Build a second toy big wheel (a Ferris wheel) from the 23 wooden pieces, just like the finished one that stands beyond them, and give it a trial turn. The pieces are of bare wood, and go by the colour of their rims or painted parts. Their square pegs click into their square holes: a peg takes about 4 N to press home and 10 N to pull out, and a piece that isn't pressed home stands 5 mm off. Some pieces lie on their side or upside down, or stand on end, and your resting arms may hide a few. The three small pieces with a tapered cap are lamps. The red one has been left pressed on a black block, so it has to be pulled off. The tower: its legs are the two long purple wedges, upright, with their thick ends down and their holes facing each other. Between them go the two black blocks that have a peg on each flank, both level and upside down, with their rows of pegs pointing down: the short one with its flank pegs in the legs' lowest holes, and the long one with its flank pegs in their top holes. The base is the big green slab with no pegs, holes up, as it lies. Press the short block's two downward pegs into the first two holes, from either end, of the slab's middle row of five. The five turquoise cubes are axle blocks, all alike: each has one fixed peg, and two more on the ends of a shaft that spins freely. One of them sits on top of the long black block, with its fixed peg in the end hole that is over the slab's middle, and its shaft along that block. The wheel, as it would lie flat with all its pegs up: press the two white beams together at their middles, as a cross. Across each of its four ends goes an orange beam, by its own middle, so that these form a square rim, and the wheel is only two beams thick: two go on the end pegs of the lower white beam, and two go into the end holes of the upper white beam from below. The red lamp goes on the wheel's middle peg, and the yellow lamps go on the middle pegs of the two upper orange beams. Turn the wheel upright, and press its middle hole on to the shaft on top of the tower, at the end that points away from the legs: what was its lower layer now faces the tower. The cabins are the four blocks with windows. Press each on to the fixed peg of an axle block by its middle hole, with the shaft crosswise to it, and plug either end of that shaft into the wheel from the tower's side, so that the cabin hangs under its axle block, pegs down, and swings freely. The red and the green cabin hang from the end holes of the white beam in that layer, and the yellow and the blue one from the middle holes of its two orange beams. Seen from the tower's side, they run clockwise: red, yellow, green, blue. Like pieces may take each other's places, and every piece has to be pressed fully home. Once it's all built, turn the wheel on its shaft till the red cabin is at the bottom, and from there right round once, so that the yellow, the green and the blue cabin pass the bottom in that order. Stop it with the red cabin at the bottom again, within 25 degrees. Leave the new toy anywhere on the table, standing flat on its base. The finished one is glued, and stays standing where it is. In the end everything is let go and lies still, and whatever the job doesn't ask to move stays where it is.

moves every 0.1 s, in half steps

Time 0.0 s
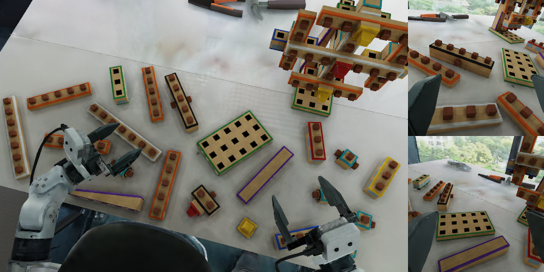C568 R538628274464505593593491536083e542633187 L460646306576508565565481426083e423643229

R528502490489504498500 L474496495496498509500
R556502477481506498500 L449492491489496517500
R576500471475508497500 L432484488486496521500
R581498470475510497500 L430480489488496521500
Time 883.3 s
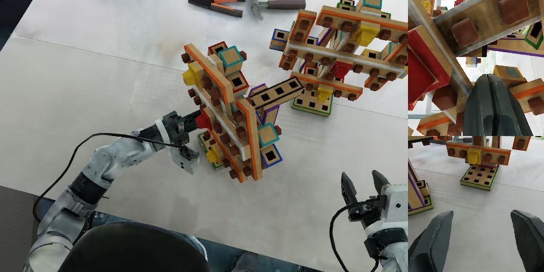C568 R571639283494531595600501506055e563609197 L505636314590502545499600498000e434642259

L479458535
L482452529
L482448522
L487444515
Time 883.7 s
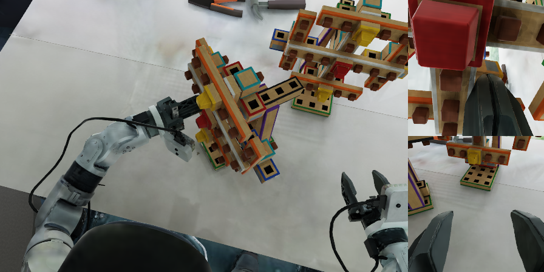C568 R571639283494531595600501506055e563609197 L503629318589503545498600497000e434639263

L490438508
L496436499
L497436495
L501440487
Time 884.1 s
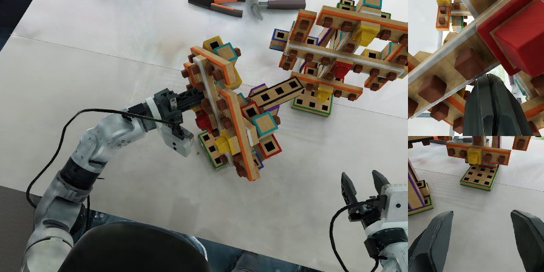C568 R571639283494531595600501506055e563609197 L503621317590503544499600497000e434637265

L504442483
L507450476
L510454471
L513462466e502500500
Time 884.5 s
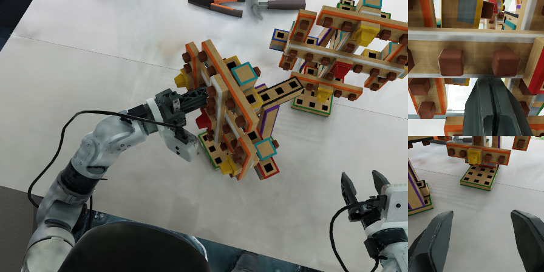C568 R571639283494531595600501506055e563609197 L505614312590502545499600497000e435638265

L515472464e502504498
L518484459
L520492459
L520502459
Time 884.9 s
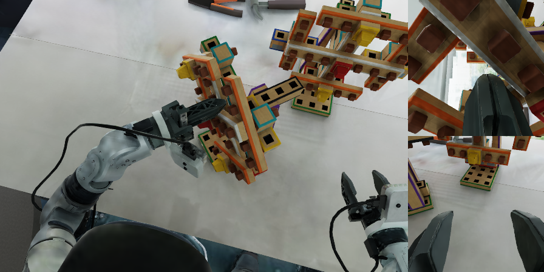C568 R571639283494531595600501506055e563609197 L509612304590501544500600497000e436639264

L517508464
L513514468
L513514475
L508514482
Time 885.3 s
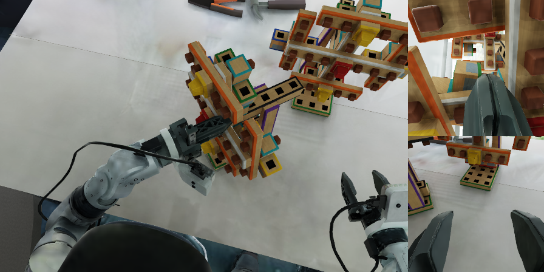C568 R571639283494531595600501506055e563609197 L512615298590502544499600497000e437643260

L507512486
L505508493
L501504496
hold
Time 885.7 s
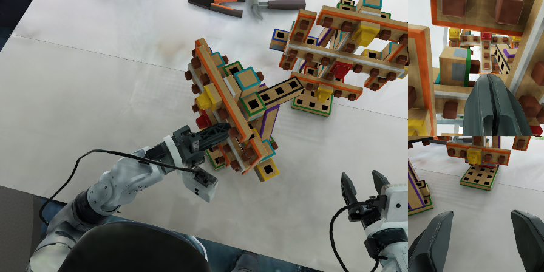C568 R571639283494531595600501506055e563609197 L513617297590502544499600497000e438644259

hold
L497492503
L493490506
L474490495
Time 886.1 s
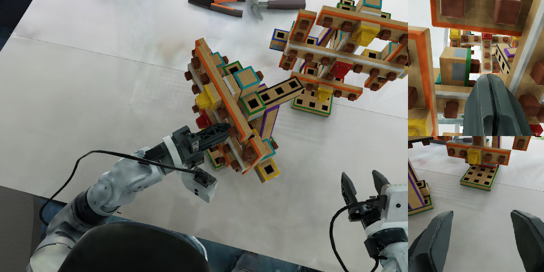C568 R571639283494531595600501506055e563609197 L512617297589502545500600498000e437644258

L456494485
L448496477
L452492478
L461488480
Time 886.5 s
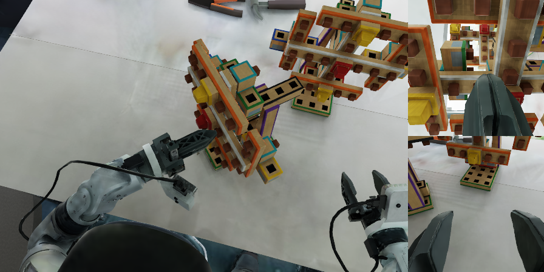C568 R571639283494531595600501506055e563609197 L504617293589502545499600497000e430643253

L468488485
L479490490
L482494494
L482496494
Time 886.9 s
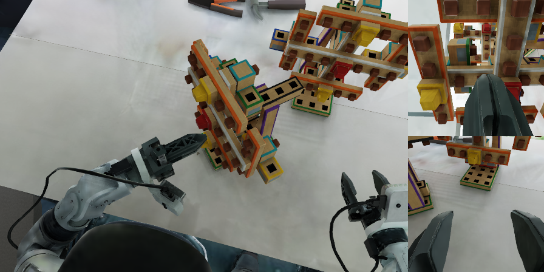C568 R571639283494531595600501506055e563609197 L500617291589501545500600498000e426643249

L480498494
L482496494
L482498494e496504482
L482498494e498504480
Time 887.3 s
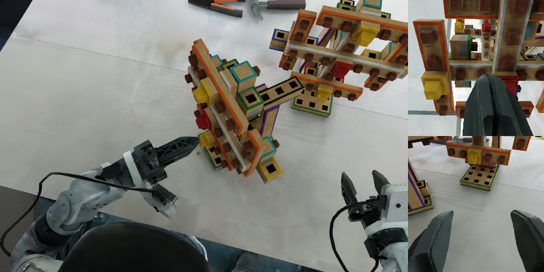C568 R571639283494531595600501506055e563609197 L497616290589501545500600498000e425642247

L487498495
L493500497
hold
hold
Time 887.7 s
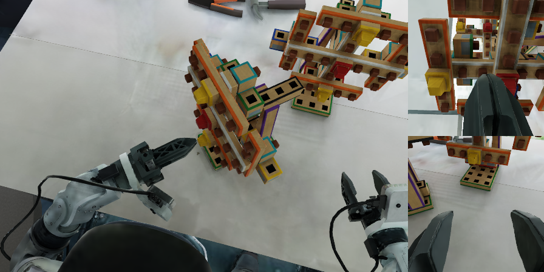C568 R571639283494531595600501506055e563609197 L496616289589500545501600499000e424643245

hold
hold
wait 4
L481506508488494492540
L463512518476488485540
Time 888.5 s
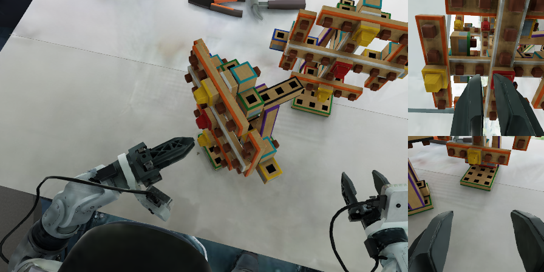C568 R571639283494531595600501506055e563609197 L494617290588501547502600494021e424643243

L452512525469484478540
L450508525468482474540
L450508525470482474538
L450510525470482474522
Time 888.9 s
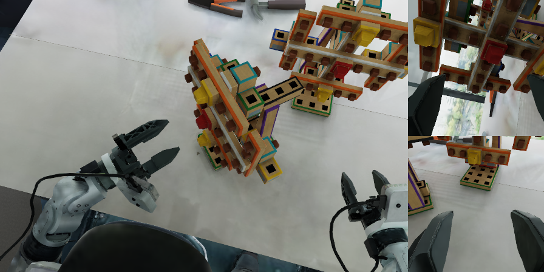C568 R571639283494531595600501506055e563609197 L486620294583500556516595475079e423643236

L450510525468484474507
L448512526468484474500
L448512526468484476500
L450516523466482477500
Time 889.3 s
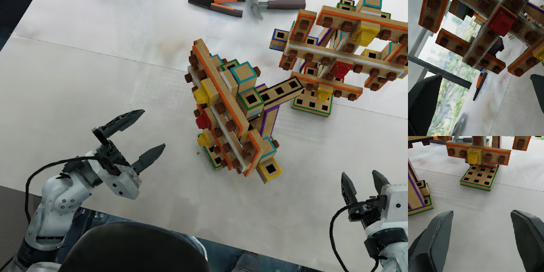C568 R571639283494531595600501506055e563609197 L477622299577501564533585460082e423643232

L450516523466482477500
L450516523466482477500
L448516524466484477500
L448518524466484477500
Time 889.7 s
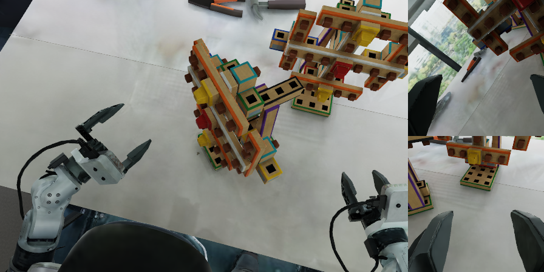C568 R571639283494531595600501506055e563609197 L469625302571504570546573449082e423644230

L448520524466482475500
L448520524466482475500
L448520524464482477500
L448518524466482477500
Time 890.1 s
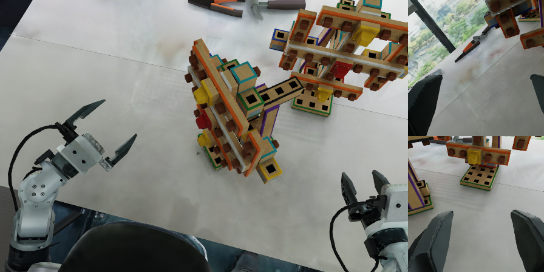C568 R571639283494531595600501506055e563609197 L460628307564509576561553442082e423644230

L447518522466482477500
L447520522466484477500
L447520522464484477500
L448520524464484477500
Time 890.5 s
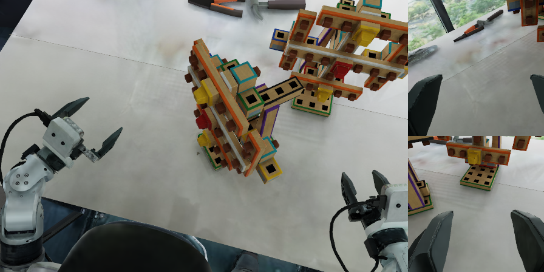C568 R571639283494531595600501506055e563609197 L450631312558518580575529440082e423643233

L466514514477488487500
L470514511479490488500
L470512511481490488500
L466510514480488486500
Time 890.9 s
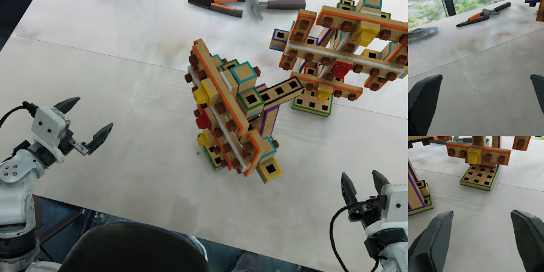C568 R571639283494531595600501506055e563609197 L444633314554524581580514442082e421642236

L477506509486492491500
L481506508488494492500
L483506508490494494500
L481504508490494494500
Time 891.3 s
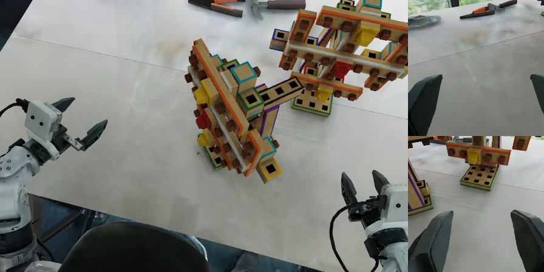C568 R571639283494531595600501506055e563609197 L441635316552527581583505445082e421642238

L483504508490494494500e489488507
L483504508490494494500
L483504508490494494500
L485504505493496495500
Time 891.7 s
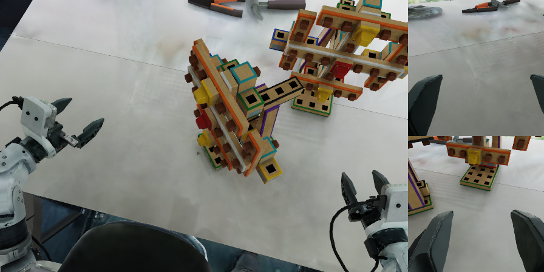C568 R571639283494531595600501506055e563609197 L439636317551530581585499447082e419640239

L489498505
L494496501
L498496500
L498496502
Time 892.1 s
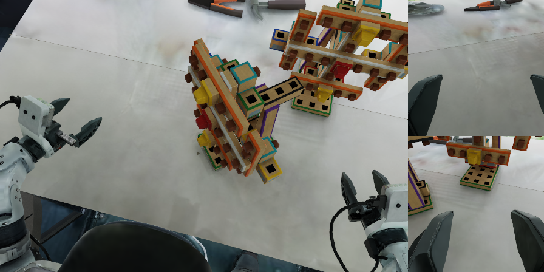C568 R571639283494531595600501506055e563609197 L438636317551531581585498448082e419640240

L498496502
L498496500
hold
hold
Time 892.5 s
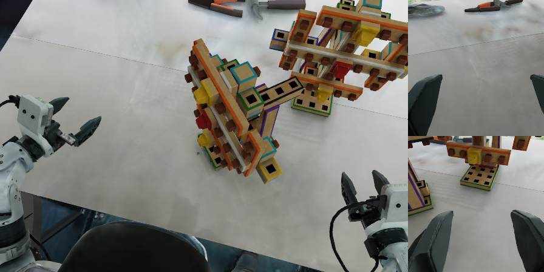C568 R571639283494531595600501506055e563609197 L438636317550530581585498448082e419640240

hold
hold
hold
hold
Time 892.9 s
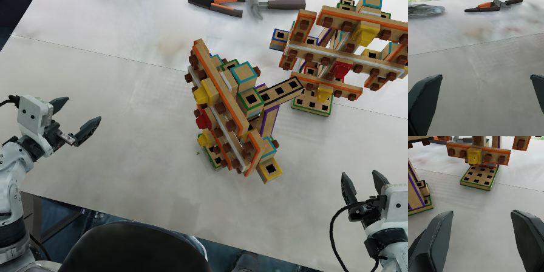C568 R571639283494531595600501506055e563609197 L438636317550530581585498448082e419640240

hold
hold
hold
hold
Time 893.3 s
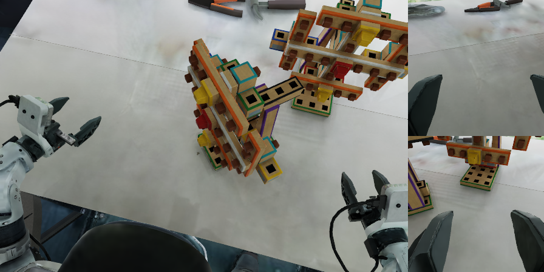C568 R571639283494531595600501506055e563609197 L438636317550530581585498448082e419640240

hold
hold
hold
hold
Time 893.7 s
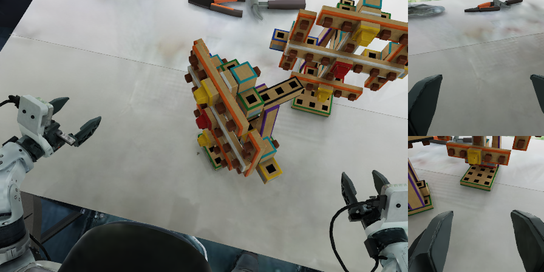C568 R571639283494531595600501506055e563609197 L438636317550530581585498448082e419640240

done
